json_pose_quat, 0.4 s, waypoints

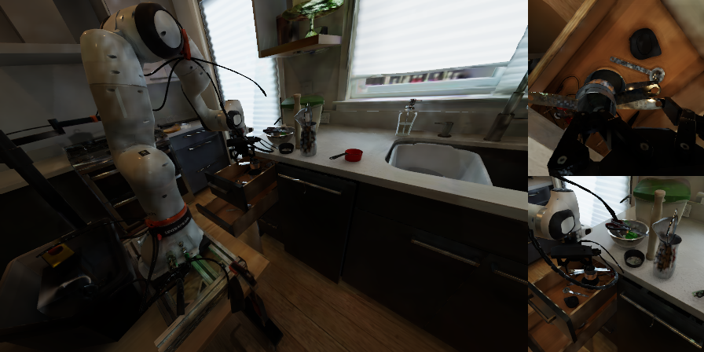R 478 147 -37, -2 1 -100, -69 73 3, 73. Camera -85 -565 384, 61 61 -50, 64 -75 -13
{"arm": {"position": [0.478, 0.147, -0.037], "rotation": [0.008, 0.370, -0.929, -0.011], "gripper": 0.073}}

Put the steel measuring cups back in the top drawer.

{"arm": {"position": [0.481, 0.153, -0.047], "rotation": [0.002, 0.370, -0.929, 0.000], "gripper": 0.034}}
